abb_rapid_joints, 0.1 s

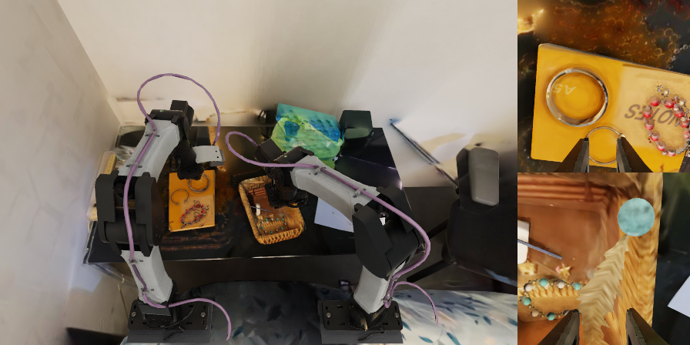R joints 37 105 78 -59 7 20, 296 -55 96, 14 -5 -99, 27 -96 9, 27. L joints -4 109 90 -69 8 69, 364 203 126, 3 -13 -99, -96 -29 0, 16. Camera -89 30 893, 52 -1 -86, 0 -100 1
T_ROB_R: MoveAbsJ [36.5,104.5,78.1,-58.8,7.1,20.4], vmax, fine, tool0;
T_ROB_R: g_MoveTo 27.3;
T_ROB_L: MoveAbsJ [-3.8,108.6,90.1,-69.0,7.5,69.4], vmax, fine, tool0;
T_ROB_L: g_MoveTo 15.9;

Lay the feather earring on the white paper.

T_ROB_R: MoveAbsJ [31.5,96.7,73.5,-60.1,5.6,8.2], vmax, fine, tool0;
T_ROB_R: g_MoveTo 0.0;
T_ROB_L: g_MoveTo 15.6;
